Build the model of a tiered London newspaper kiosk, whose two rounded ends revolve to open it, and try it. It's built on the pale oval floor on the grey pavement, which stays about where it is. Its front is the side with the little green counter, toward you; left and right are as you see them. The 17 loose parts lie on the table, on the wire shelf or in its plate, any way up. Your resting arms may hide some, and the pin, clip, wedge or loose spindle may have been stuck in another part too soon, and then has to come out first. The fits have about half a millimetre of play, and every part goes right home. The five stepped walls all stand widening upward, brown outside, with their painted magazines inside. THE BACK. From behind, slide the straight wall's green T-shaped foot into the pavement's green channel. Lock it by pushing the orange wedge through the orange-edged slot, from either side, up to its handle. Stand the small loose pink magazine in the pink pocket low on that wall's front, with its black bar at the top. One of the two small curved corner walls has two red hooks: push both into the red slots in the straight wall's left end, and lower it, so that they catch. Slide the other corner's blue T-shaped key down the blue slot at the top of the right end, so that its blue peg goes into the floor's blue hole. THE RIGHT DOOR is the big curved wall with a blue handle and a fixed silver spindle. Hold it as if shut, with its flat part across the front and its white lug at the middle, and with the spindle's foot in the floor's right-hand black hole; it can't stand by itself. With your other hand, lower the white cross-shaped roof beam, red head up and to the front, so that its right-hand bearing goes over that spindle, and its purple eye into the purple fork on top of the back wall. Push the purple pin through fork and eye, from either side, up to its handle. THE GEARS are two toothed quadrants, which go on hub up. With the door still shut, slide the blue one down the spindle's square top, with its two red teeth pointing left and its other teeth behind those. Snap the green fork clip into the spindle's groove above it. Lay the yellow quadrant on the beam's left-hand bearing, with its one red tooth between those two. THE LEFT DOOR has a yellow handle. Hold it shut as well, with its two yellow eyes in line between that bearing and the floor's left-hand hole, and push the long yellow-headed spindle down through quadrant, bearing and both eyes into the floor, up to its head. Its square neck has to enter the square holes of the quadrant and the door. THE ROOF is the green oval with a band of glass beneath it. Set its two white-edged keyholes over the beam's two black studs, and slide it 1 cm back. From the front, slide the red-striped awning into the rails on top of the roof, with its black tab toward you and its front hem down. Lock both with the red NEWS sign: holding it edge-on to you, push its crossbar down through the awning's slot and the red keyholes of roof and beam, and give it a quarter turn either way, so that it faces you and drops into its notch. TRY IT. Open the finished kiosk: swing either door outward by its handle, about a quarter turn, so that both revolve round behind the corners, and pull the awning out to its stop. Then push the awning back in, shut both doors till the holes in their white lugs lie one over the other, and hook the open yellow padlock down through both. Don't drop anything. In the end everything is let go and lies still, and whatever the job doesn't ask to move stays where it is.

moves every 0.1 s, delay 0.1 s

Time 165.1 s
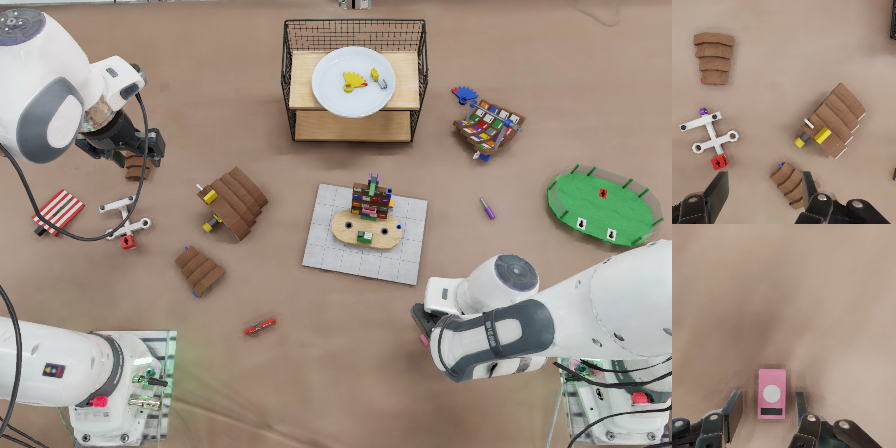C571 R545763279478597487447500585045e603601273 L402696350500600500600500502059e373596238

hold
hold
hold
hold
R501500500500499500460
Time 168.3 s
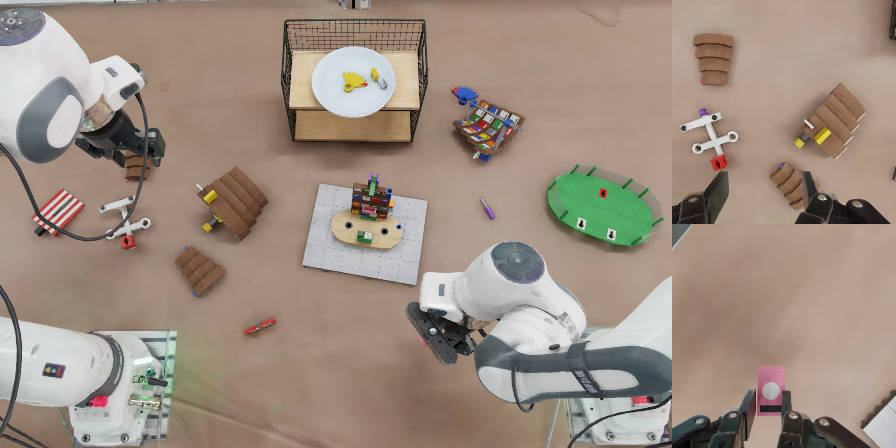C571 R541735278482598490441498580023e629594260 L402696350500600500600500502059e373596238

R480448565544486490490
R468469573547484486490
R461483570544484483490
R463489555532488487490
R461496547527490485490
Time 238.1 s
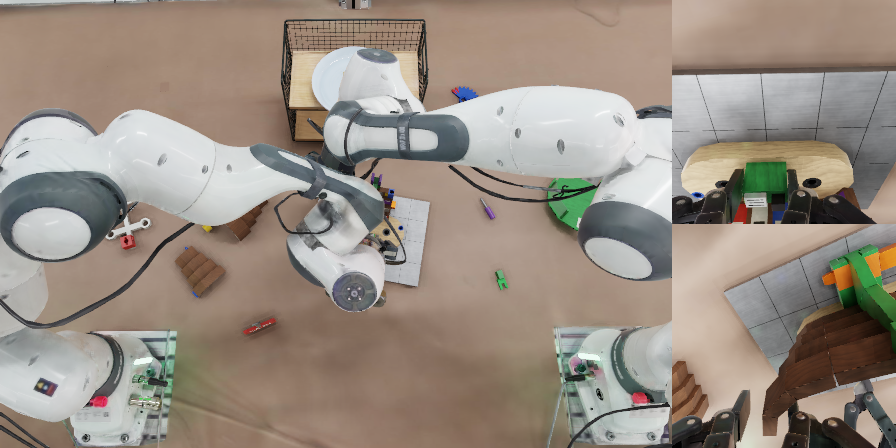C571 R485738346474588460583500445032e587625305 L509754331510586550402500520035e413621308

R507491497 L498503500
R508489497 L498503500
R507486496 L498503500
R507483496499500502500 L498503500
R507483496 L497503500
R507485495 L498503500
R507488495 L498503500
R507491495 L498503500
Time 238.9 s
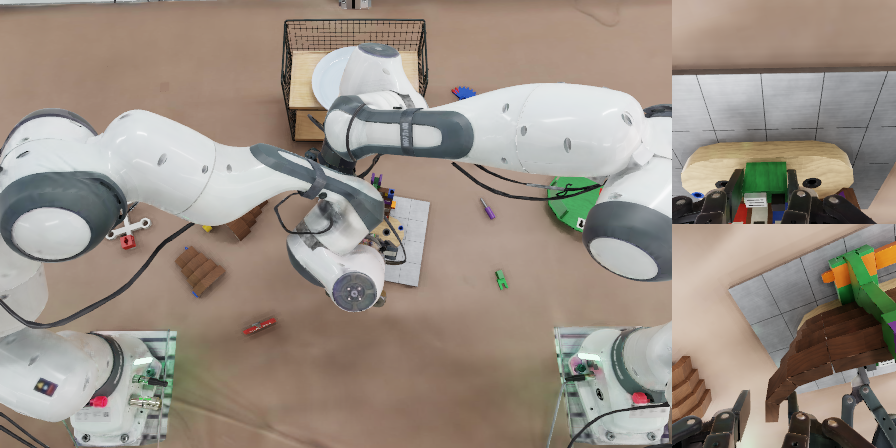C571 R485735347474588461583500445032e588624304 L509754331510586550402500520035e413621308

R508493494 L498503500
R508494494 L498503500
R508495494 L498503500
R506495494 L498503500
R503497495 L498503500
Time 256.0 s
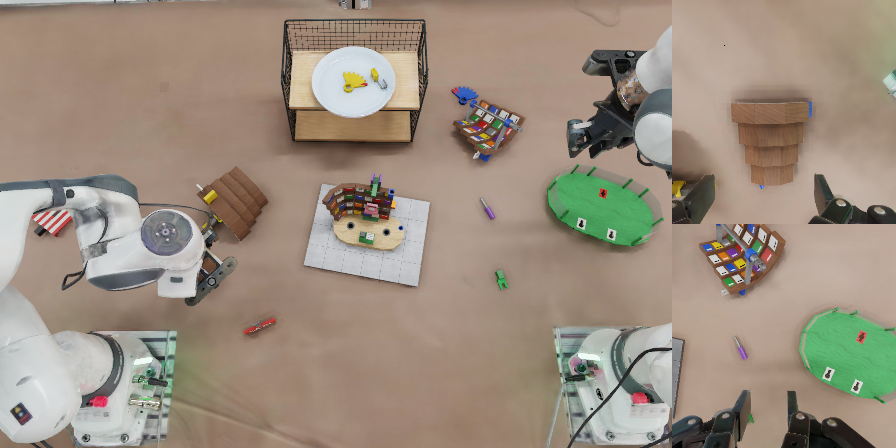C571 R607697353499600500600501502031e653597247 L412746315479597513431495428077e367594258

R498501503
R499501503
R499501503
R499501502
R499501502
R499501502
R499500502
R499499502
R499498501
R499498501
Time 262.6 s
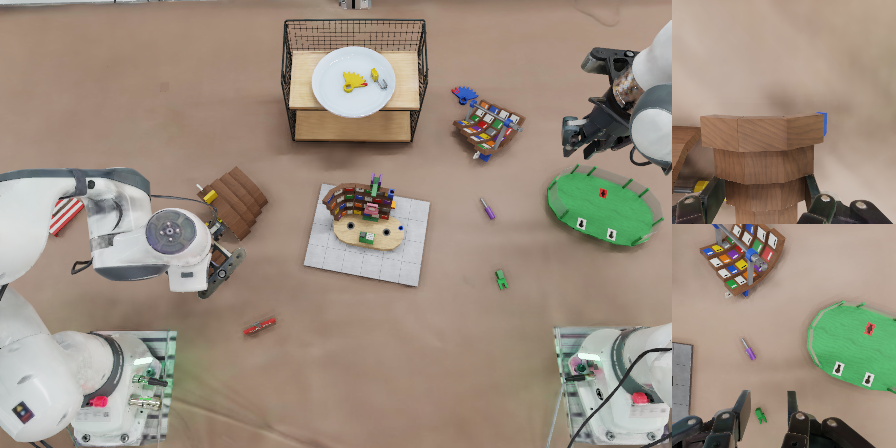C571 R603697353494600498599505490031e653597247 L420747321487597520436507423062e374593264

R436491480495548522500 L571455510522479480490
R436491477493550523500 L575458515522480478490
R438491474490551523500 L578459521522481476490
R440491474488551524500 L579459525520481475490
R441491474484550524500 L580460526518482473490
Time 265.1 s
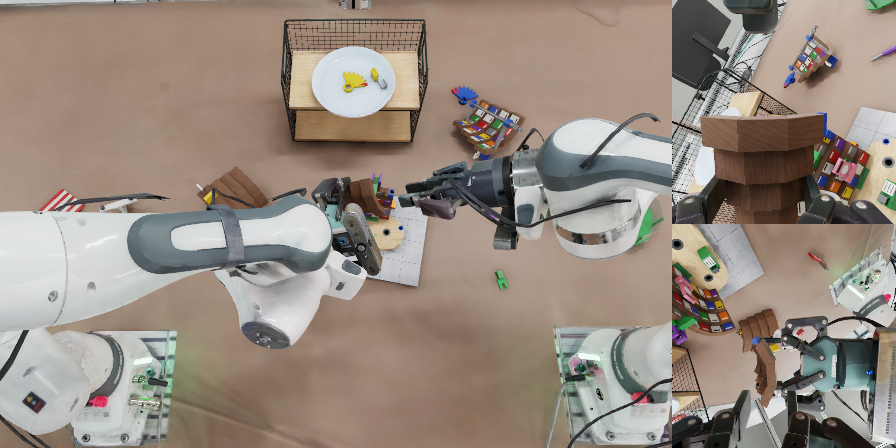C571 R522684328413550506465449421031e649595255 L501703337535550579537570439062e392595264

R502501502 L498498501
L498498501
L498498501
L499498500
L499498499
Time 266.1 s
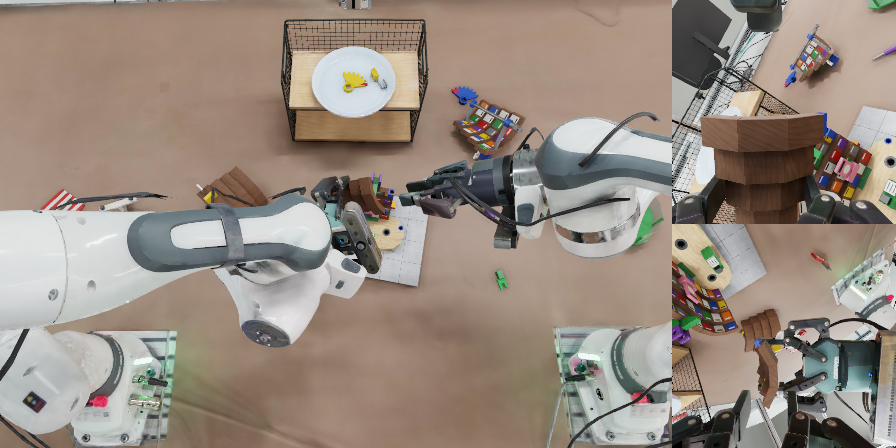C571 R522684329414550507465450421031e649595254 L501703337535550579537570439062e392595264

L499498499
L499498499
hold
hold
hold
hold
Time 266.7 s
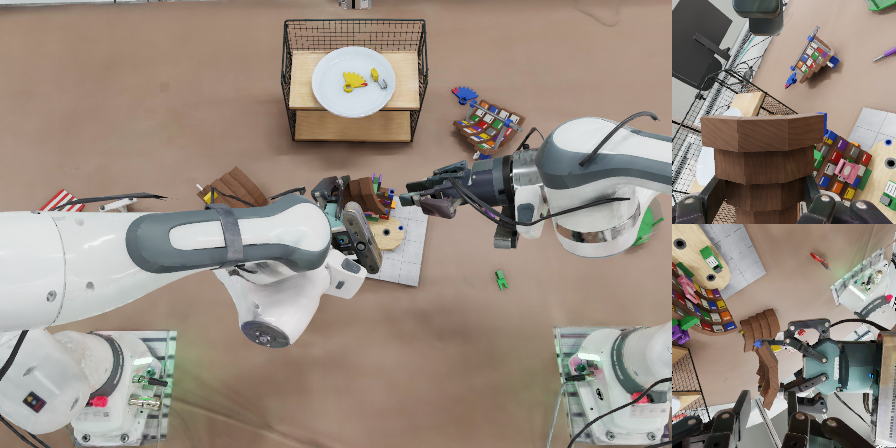C571 R522684329413550507465450421031e649595255 L501703337535550579537570439062e392595264

L498501500
L498502500
L498502500
R496502500501500499500 L498502500
R492504501502499499500
R485508502503499498500
R479512504504499497500
R475513507504499496500
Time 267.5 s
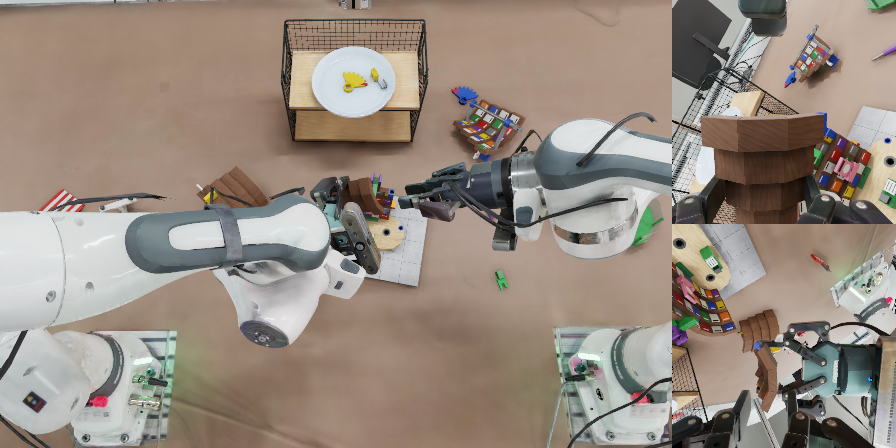C571 R521685328413550506466451419031e648595255 L501703337535550579537570439062e392595264

R474513510503500496500
R476512511502501497500
R478510510
R480509510
R482508509
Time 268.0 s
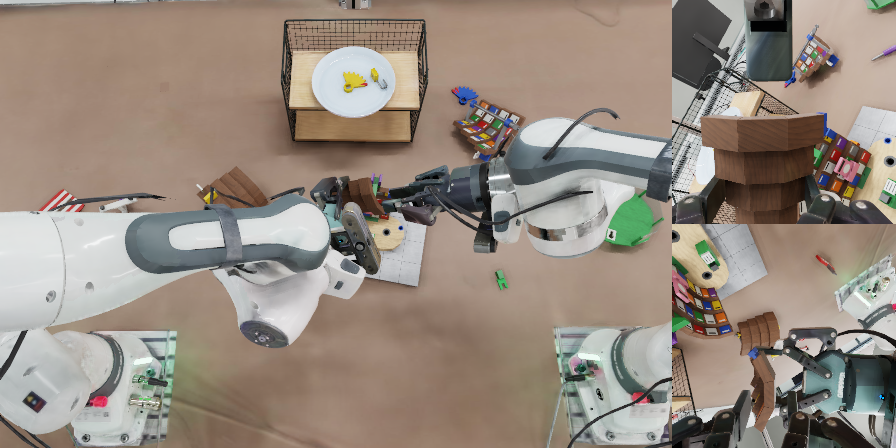C571 R515690328414551506467454418031e640594260 L501703337535550579537570439062e392595264

R482507509
R482507508
R483507508
R484507507
R486506507
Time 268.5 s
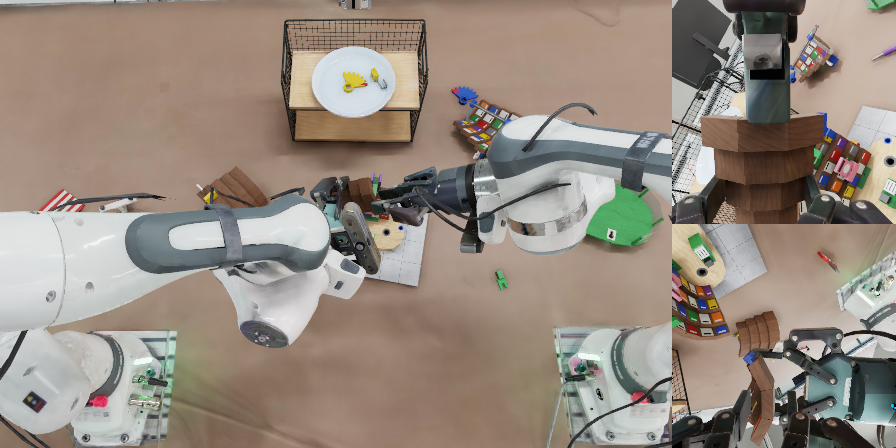C571 R510692329414551506467454418031e635593263 L501703337535550579537570439062e392595264

R489504507
R491502507
R493501506
R494500506
R495500505
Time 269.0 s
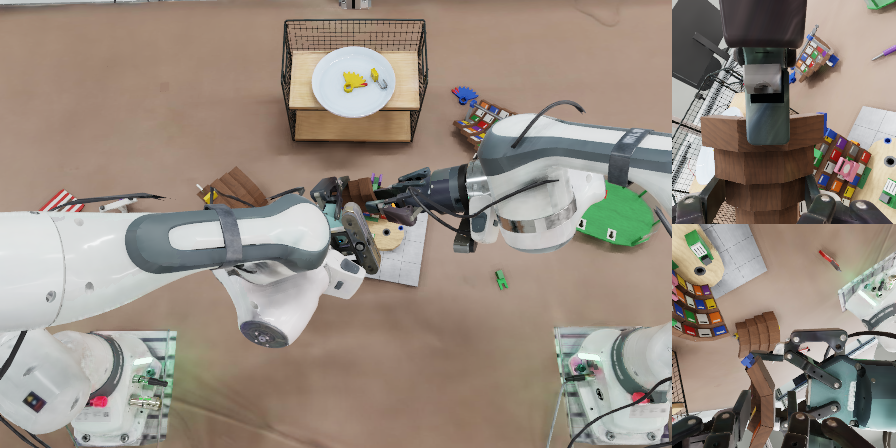C571 R508693329414551506466454418031e633594265 L501703337535550579537570439062e392595264

R495500505
R495500504
R496501503
R498501502
hold
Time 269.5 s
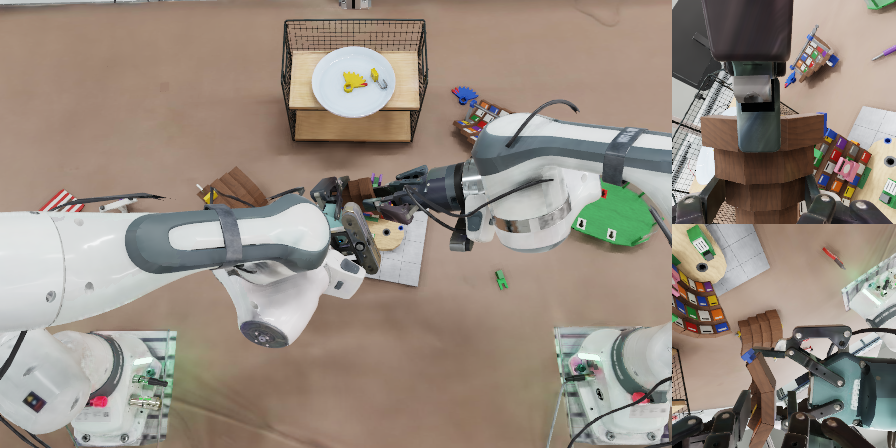C571 R507693330415552508465455418031e632594266 L501703337535550579537570439062e392595264

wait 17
R501499499
hold
hold
hold
hold
hold
R501501499
R501501499
R501501499
R501501499
hold
hold
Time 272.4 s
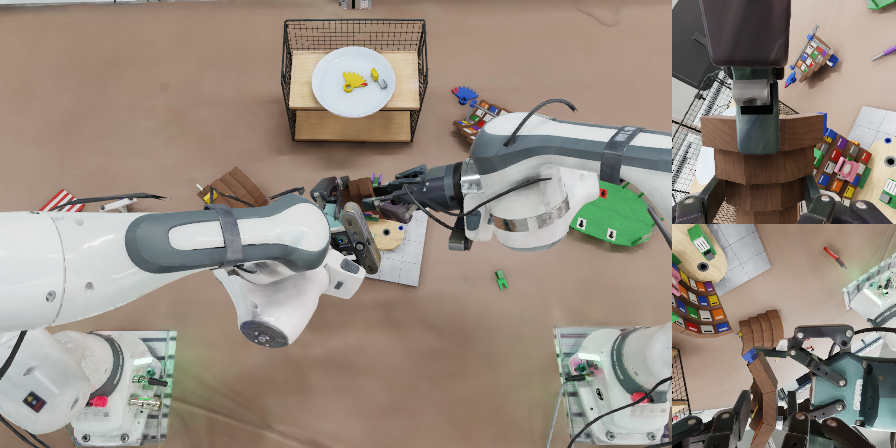C571 R507694331415552508465455418031e631594266 L501703337535550579537570439062e392595264

hold
R500499499500499500468
R500499499500499500468
R500500499500499500470
R500500499500499500486
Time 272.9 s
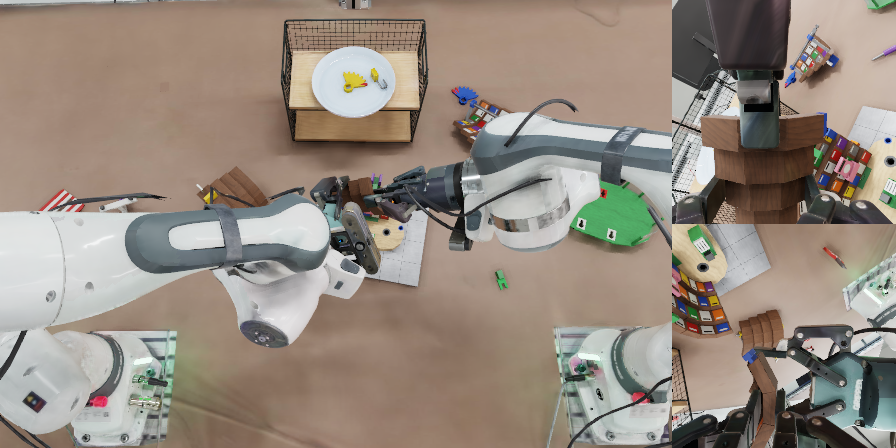C571 R507693330415552508465455418011e631594266 L501703337535550579537570439062e392595264

R500500499500499500488
R500500499500499500488
R500500499500499500488
hold
hold
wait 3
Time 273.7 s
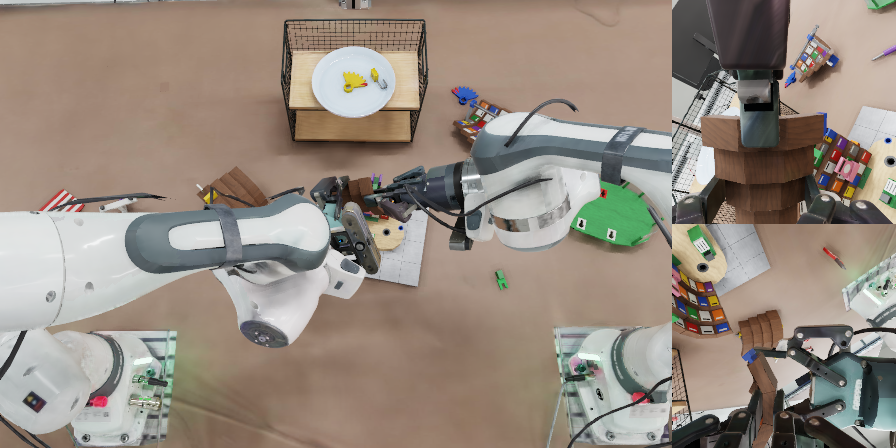C571 R507693330415552507465455418011e631594266 L501703337535550579537570439062e392595264

hold
hold
hold
L500500500500500500516
L500500499500500500516
L500500500500500500516
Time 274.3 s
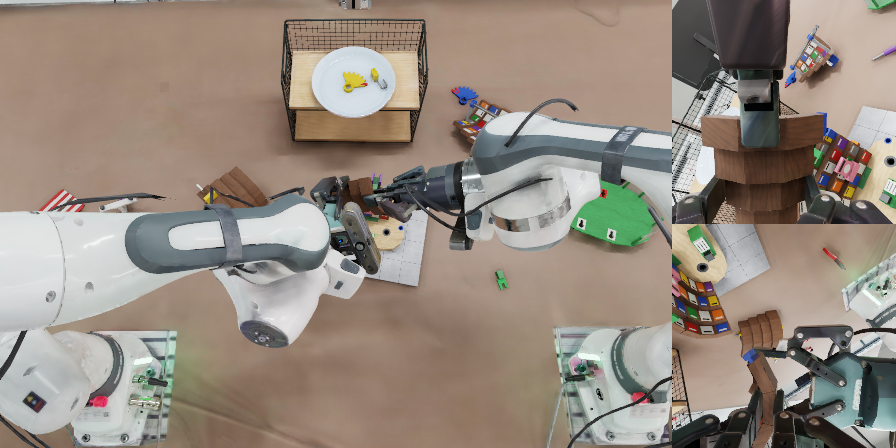C571 R507693330415552507465455418011e632594266 L501703337535550579537570439065e392595264

L500500500500500500512
hold
R499499502
R499499502
R499500502
R499500502
R499500502
R499500502
R499500502
R499500502
R499500502
R499500502
R499500502
R498500501
R498500501
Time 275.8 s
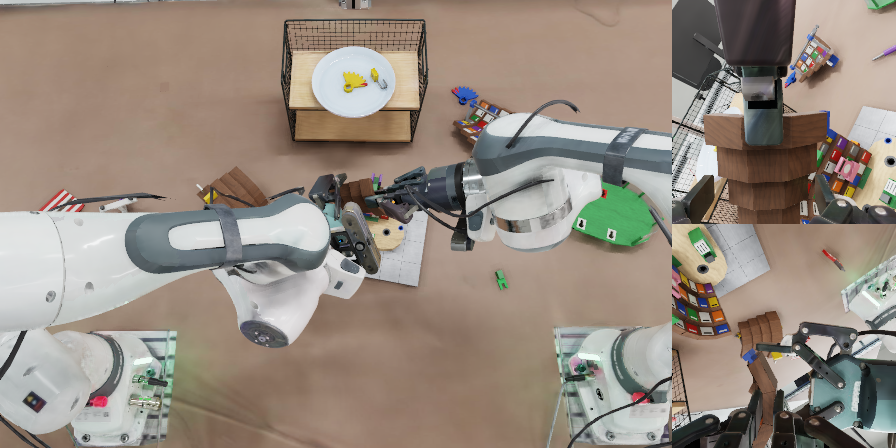C571 R507693330415552507466455418011e632594266 L501703337535550579537570439078e391595264

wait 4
L499498496
L497496493
L493490484
L489485474
L482479463
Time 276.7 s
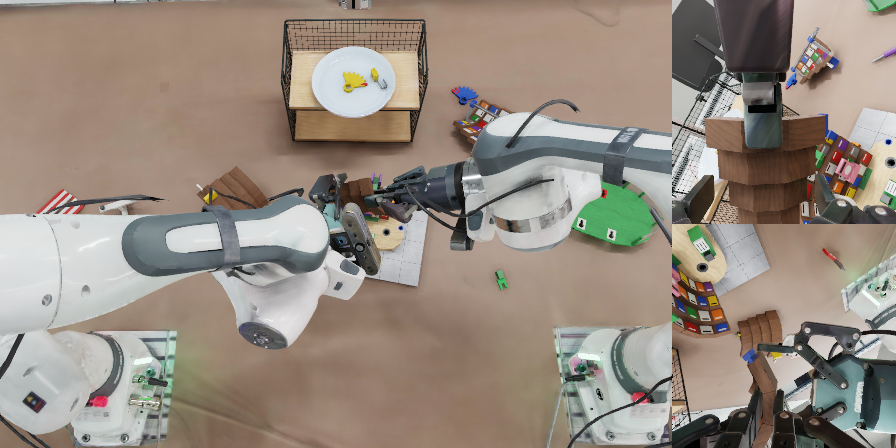C571 R507693330415552507466455418011e632594265 L501701335536550579536571439078e389595261

L477474456
L477475459
L478479466
L483488478
L488497488
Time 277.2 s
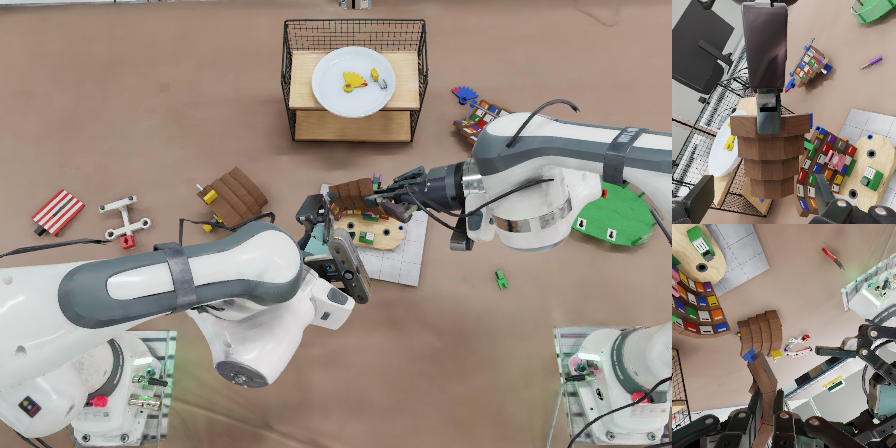C571 R507693330415552507465455418011e632594266 L496693323536549579536571440078e380594250

L492504494
L495507496497499501500
L497508496497499501500
L498507496497499501500
L498505497498499501500
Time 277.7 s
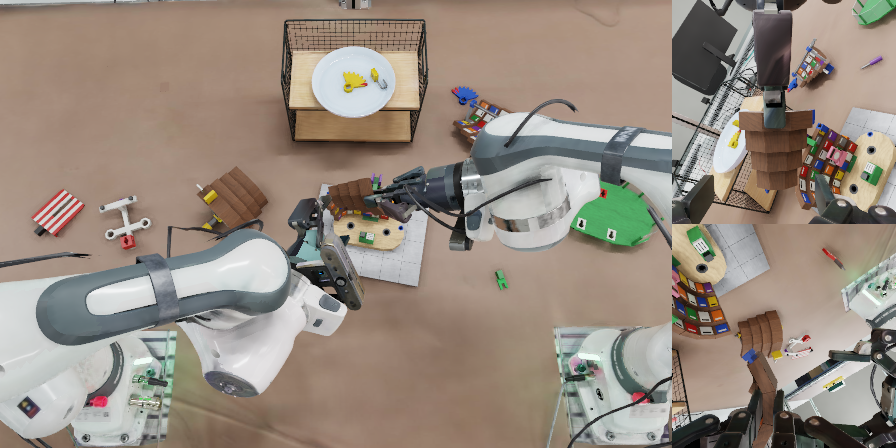C571 R507694330415552507465455418011e631594266 L494692322536548580537571440078e377594247

L499503498
L500502498
hold
hold
hold
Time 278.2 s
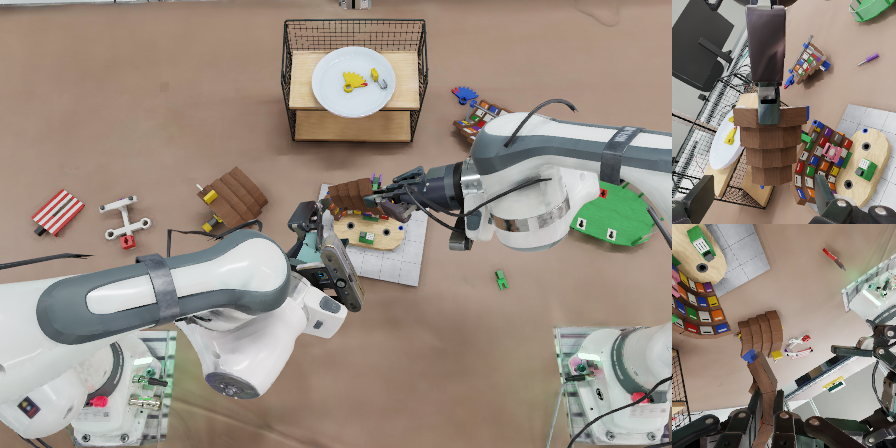C571 R507694330415552507465455418011e631594266 L494693321535550579536571439078e377594246

hold
hold
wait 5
R502489501507495496490 L486500505493496497500
R504478502513489493490 L472501510487492495500
R506464502521482488490 L447501519477486491500
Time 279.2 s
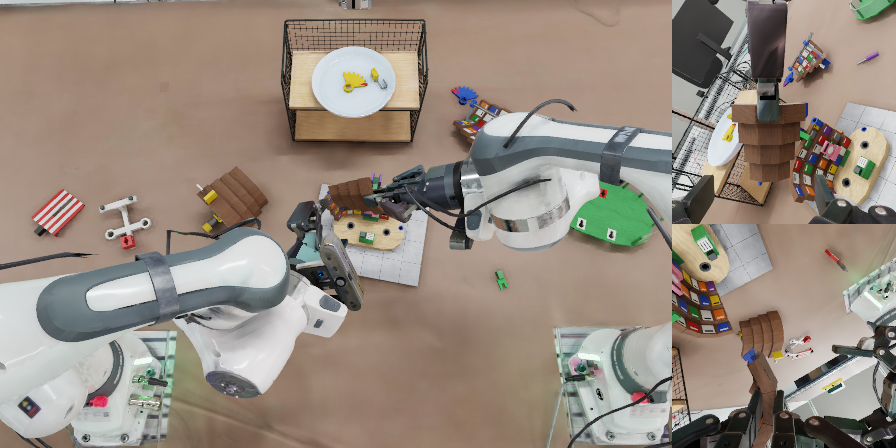C571 R507693331417555507468461414011e632594265 L492695321533554577540566437078e375595246

R507464499518485490490 L453496518483489492500
R510456498521482489490 L440493520479487489500
R512466495517486492490 L456494508486491491500
R516465497521480488490 L444497509481486490500
R521465499526474484490 L434500511476481489500
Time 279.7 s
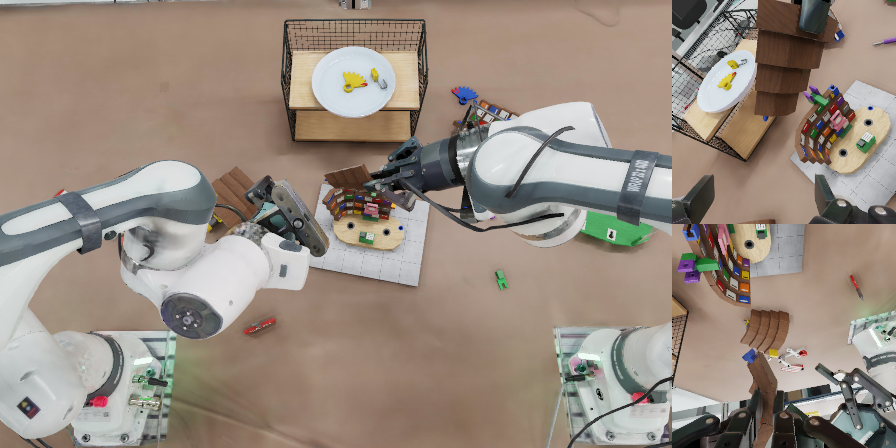C571 R506681333423564505484488402011e636594262 L475694330527569567556545431078e365596243

R525469501529467481490 L421502515470476490500
R527472503530464480490 L413503518468473491500
R528481505530462479490 L411504516468471493500
R529489507530459478490 L413504513468470494500
R528495507528457478490 L416505513469468497500
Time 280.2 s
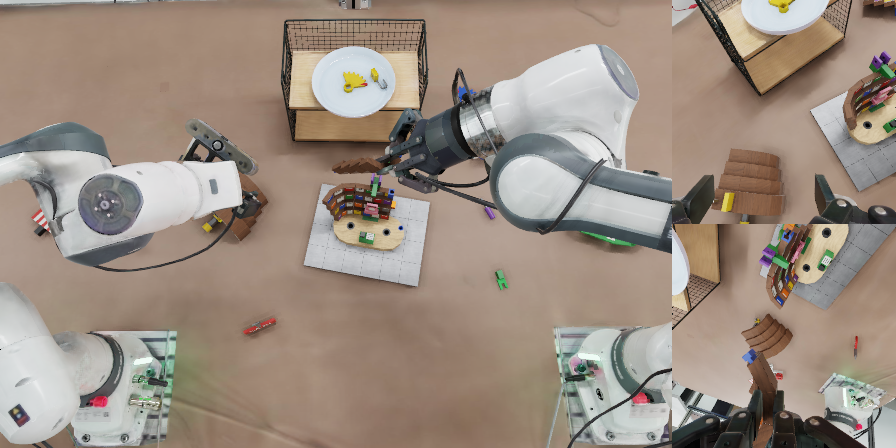C571 R512670335439579502535529411011e641594257 L441695341516590542585509448078e346601242

R529498509526456478490 L418503515470467499500
R529500511523455478490 L417501521471466503500
R528503513521454478490 L416501526471465506500
R526506515518452478490 L430501525476470507500
R525509517517451478490 L445504524480475508500
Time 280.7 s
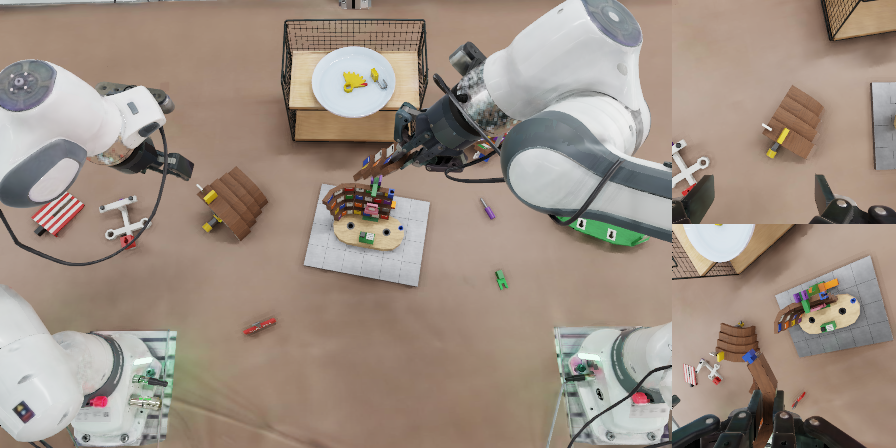C571 R520668336457590500580539455011e640594258 L412695345508599514599495484078e340603240

R524511518514451478490 L469506517486485508500
R523512518512450478490 L485507511491491507500
R523520517510450478490 L494507507494495506500
R523527517508450478490 L496505504496496505500
R520543515506457480490 L497503502496497504500
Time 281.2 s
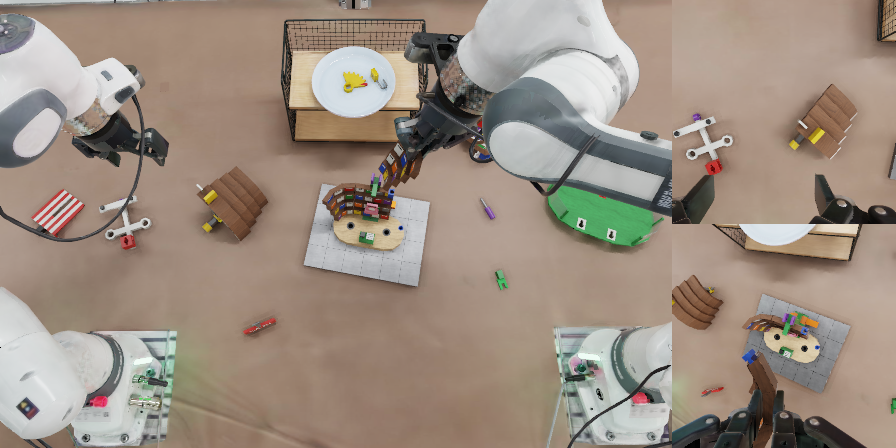C571 R527672341482598498594518529011e633594267 L402696350503600503600497499078e346600245

R518556513505464482490 L497502502497497504500
R516566510503475486490 L498502503497497503500
R514570508502482488490 L499502503498498503500
R514569506502489491490 L500502502
R515565504502493493490
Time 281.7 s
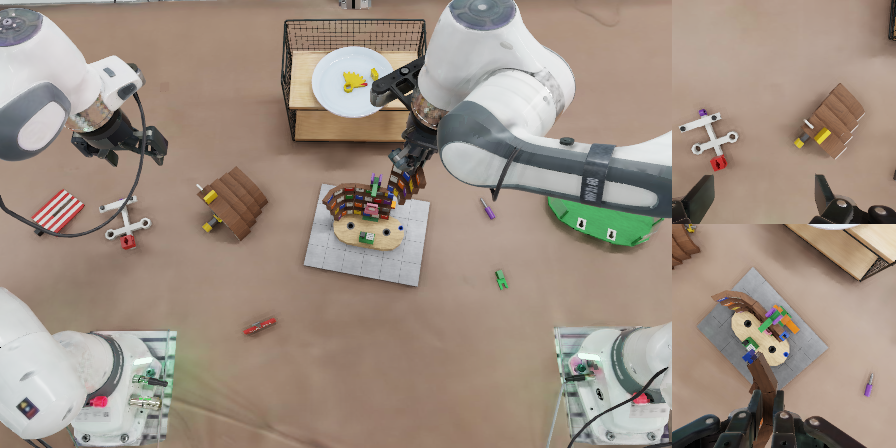C571 R528695344496600497580505560011e624595275 L401697350500600500600500502078e348599247

R515555503502496495490
R515546502502497495490
R515537501503498495490
R515531501503499496490
R515528501502499496490
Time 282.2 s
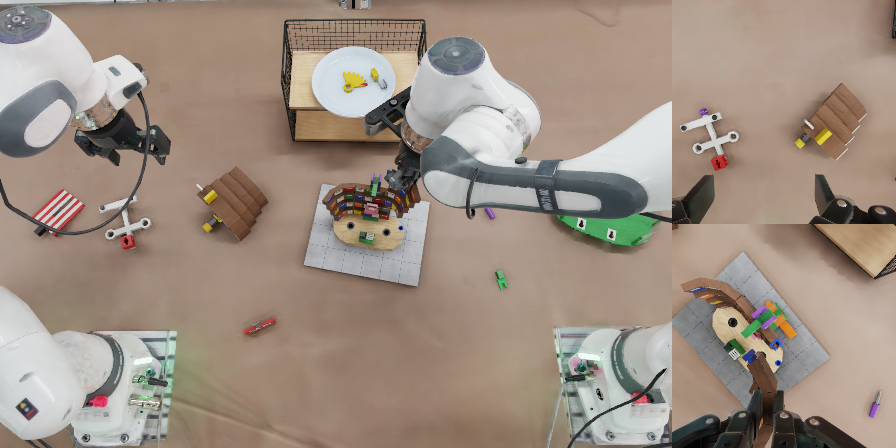C571 R528711344498600497577504563011e619597280 L402697350499600499600501502078e349598248

R515528501502499496490
R515528501502499496490
R514529501502500496490 L500499499
R514530501502500496490 L500499498
R514530501502500496490 L500499499
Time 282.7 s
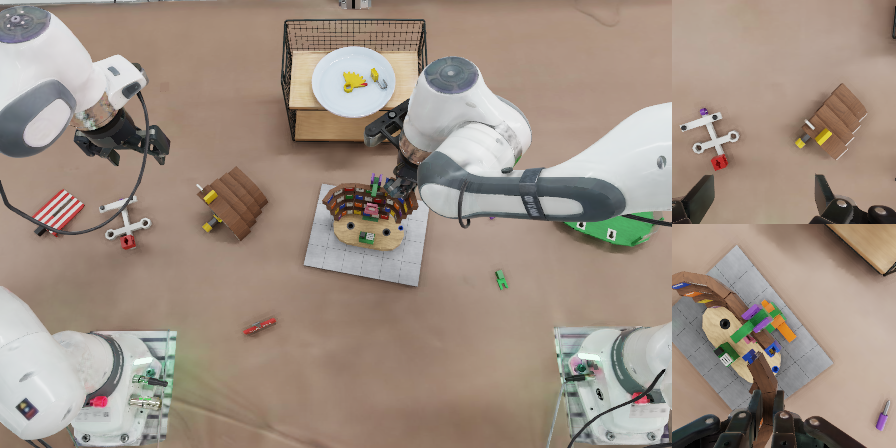C571 R528720344497600497577504563011e616598283 L402697350499600499600501502078e349598248

R514525501502500496490 L500499499
R514521500502500496490 L500499499
R514516501502500496490 L499499499
R514516500502500496490
R514516500502500496490
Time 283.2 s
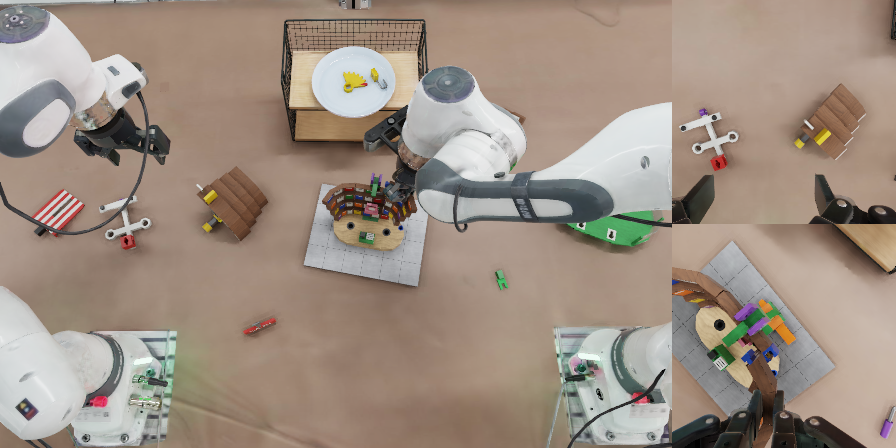C571 R528724344498600497577504564011e615599284 L402697350500600500600500502078e349598248

R514516500502500496490 L499501498
R514516500502500496490 L499501498
R514516500502500496490 L499502498
R514516500502500496490 L499502499
R514516500502500496490
R514516500502500496490
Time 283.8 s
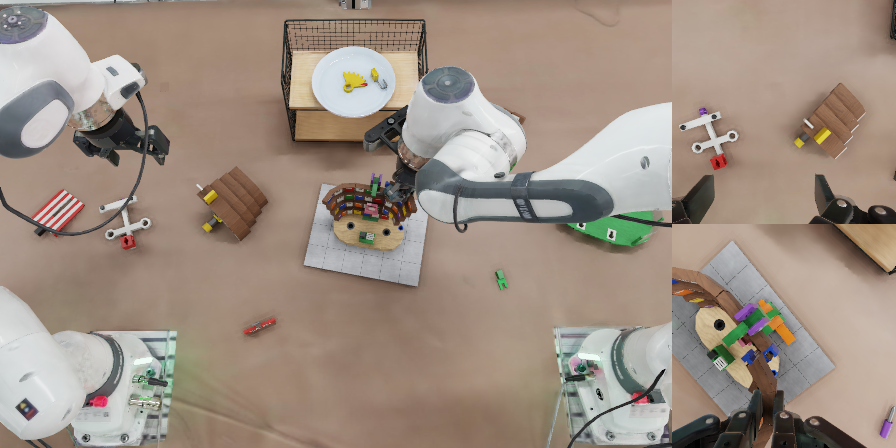C571 R528724344498600497577503564011e615599284 L402697350500600499600500502078e348599247

R514516500502500496490
R514516500501500496490
R514516500501500496490
R514518500501500496490
R514520500500501495490
R514522499500501495490
R514524499500501495490
R514525499500501495490
R514525499500501495490
R514525499500501495490
R514525499500501495490
R514525499500501495490
R514525499500501495490
R514525499500501495490
R514525499500501495490
R514525499500501495490
R514525499500501495490
R512522500500501495490
R510518500500501495490
R507511500500501494490
R504505500500501494490
R504500500500501494490
R505494500500501494490
R510494500500502494490
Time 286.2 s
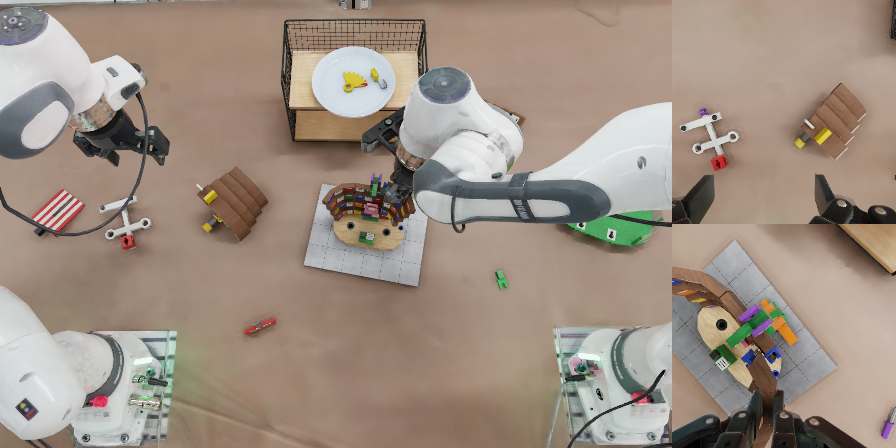C571 R527724344498600497576503564011e614599285 L402697350500600500600500502078e348599247

R516496500501502494490
R521498499501502494490
R525499499501502494490
R526499499501502494490
R527499499501502495490
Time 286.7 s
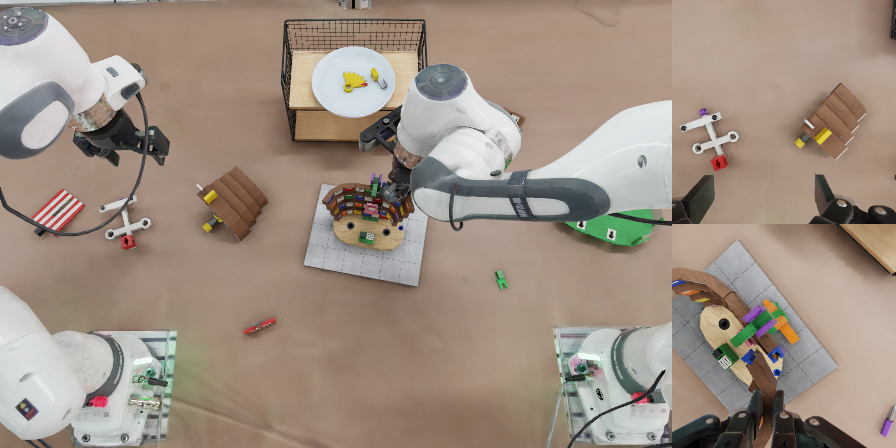C571 R527723343499600496576503564011e614600285 L402697350500600500600500502078e348599247

R526499499501502495490
R525498498501502495490
R524500498501502495490
R523501498502502495490
R522505498502502495490
R521508499502502495490
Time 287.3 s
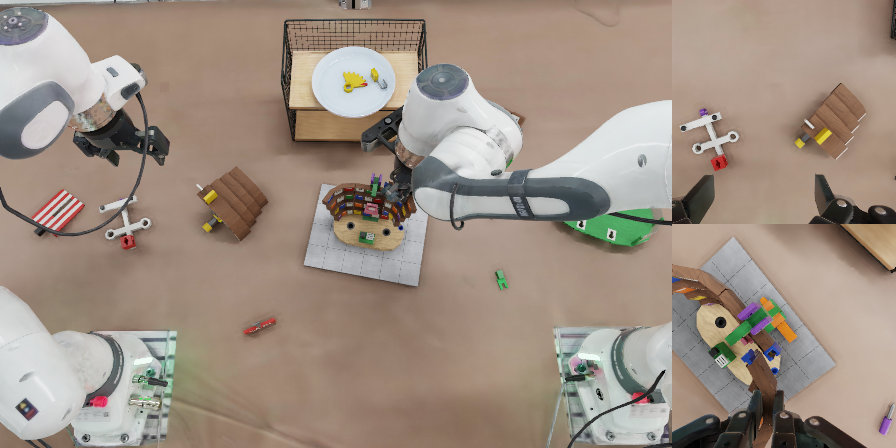C571 R528724343500600496577503564011e614600285 L402697350500600500600500502078e348599247

R519510500502502496490
R517512501502502496490
R516512502502502496490
R515512502502502496490
R515510502502502496490
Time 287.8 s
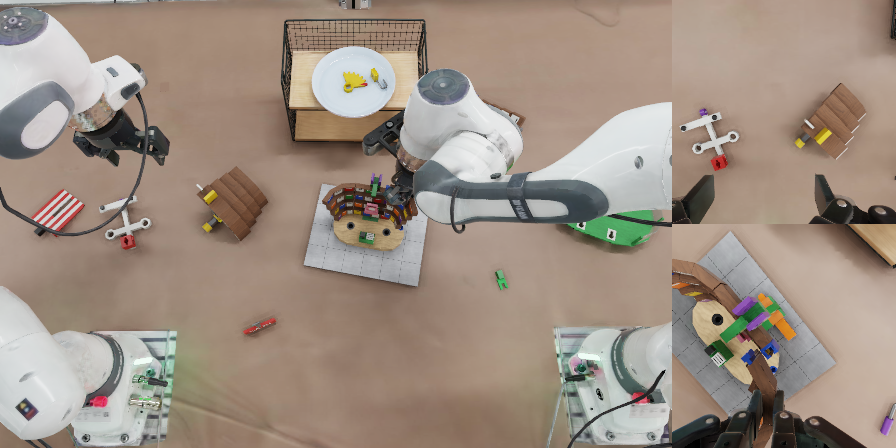C571 R529726343500600496577503564011e614600285 L402697350500600500600500502078e348599247

R515508502502502496490
R516506502502502496490
R516505502502502496490
R516504502502502496490
R514503501501502496490
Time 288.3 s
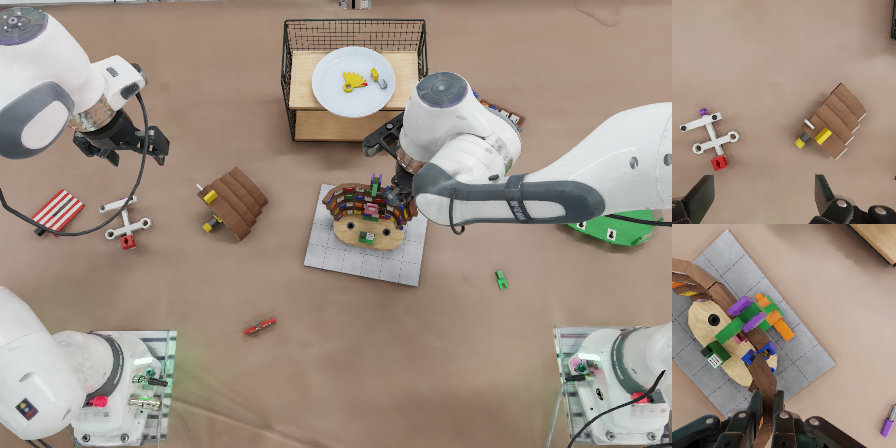C571 R530727343501600497577501564011e613600286 L401697350500600500600500502078e348599247

R510501501
R507499501
R507499502
R507499502
R507500503500500499490
R507502504
R507504505500499500490
R508507505
R508507505
R507508505
R507508505
R507508505
R507508505
R507508505
R507508505
R507508505
R507508505
R507508505
R507506505
R508505505
R508502505
R508499505
R510497505
R511495504
R514494504
R516494503
R516494503
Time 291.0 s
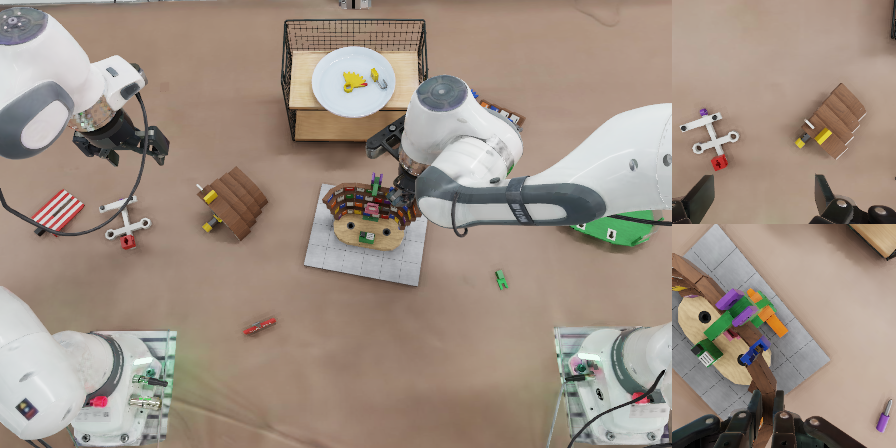C571 R532728343502600497578500563011e614600286 L401697350500600500600500502078e348599247

R515494503
R511494501
R506493498
R502493496500497501490
R501493496500497501490
